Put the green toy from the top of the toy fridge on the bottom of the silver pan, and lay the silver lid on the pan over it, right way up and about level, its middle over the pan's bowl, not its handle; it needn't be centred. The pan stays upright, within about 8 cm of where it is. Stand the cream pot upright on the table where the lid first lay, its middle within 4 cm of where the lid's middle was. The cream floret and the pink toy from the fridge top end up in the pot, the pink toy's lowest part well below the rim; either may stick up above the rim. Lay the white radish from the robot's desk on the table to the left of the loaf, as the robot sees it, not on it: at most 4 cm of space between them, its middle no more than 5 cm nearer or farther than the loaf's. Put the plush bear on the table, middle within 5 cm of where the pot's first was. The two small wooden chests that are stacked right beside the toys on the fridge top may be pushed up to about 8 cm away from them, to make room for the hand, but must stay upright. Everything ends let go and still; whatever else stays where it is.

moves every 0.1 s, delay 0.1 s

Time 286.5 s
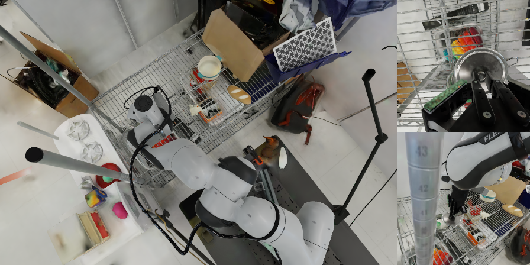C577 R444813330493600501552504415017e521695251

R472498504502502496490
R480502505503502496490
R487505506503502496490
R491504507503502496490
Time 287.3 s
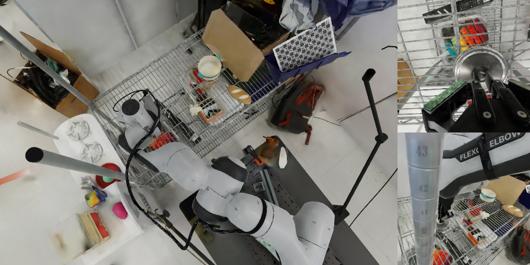C577 R432819329494600501552504415017e518709253

R501498505502502497490
R502501504502502496490
R503501503502502496490
R503501503502502496490
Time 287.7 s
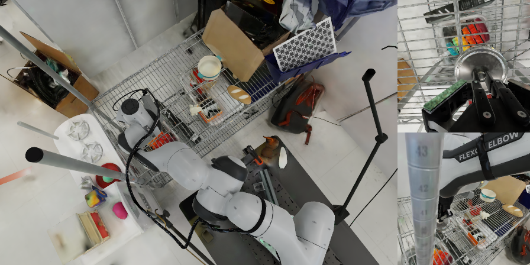C577 R432819330493600501552505415017e518710253

R504501502502502496490
R504501502502502496522
R505501502502502496522
R505501502502502496522
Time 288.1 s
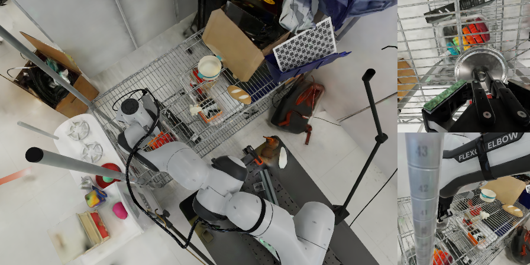C577 R432819330493600501552505415021e518711253

R503497502502502497513
R504497502502502496500
R503496502502502496500
R503496501501501497500
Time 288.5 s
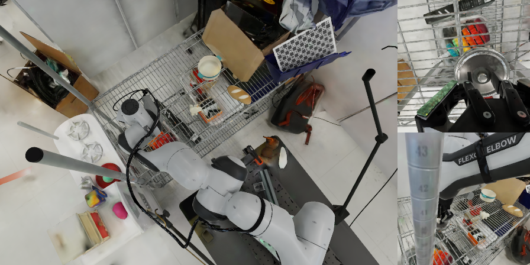C577 R432820330494600502551505414039e518712253

R502496501
R501496501
R500496501
R499496501
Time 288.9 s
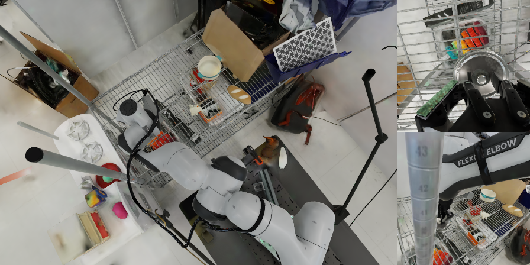C577 R433820330496600503551504414039e518712253

R499496501
R500497501
R501498501
hold
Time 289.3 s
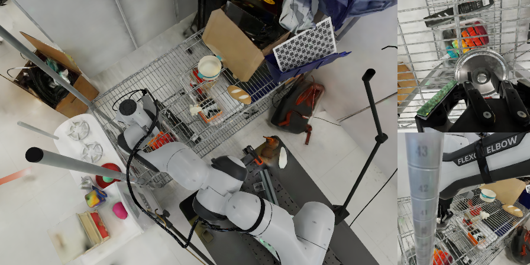C577 R432819331496600503551504414039e518712253

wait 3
R500483499
R500466499
R515456510500501500500
R531451520500502500500
